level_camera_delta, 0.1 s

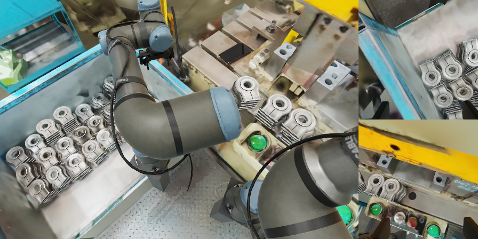R 547 235 127, 23 87 43, 88 0 -47, 88. L -91 743 659, 1 100 -3, -96 0 -27, 88. Camera 1261, 1 89 46, 100 -1 0

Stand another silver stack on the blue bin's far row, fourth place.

L562488451500508500500
